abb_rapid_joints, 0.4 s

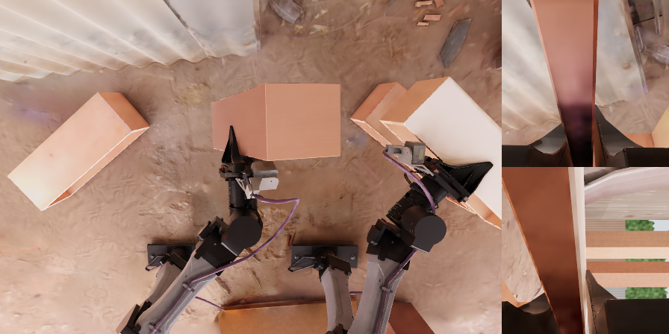R joints -23 75 50 24 20 -90, 356 -476 328, 74 -67 -2, 2 0 100, 11. L joints -41 90 74 9 -42 16, 426 18 325, 100 2 -9, -1 -93 -36, 10. Camera 490 -37 999, -20 4 -98, -1 -100 -3
T_ROB_R: MoveAbsJ [-22.5,75.3,50.4,24.1,19.5,-90.2], vmax, fine, tool0;
T_ROB_R: g_MoveTo 10.9;
T_ROB_L: MoveAbsJ [-41.3,90.3,74.4,9.1,-42.4,16.5], vmax, fine, tool0;
T_ROB_L: g_MoveTo 9.9;

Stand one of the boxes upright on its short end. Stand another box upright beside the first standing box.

T_ROB_R: g_MoveTo 0.0;
T_ROB_L: MoveAbsJ [-44.5,100.5,68.5,28.7,-44.7,4.1], vmax, fine, tool0;
T_ROB_L: g_MoveTo 0.0;
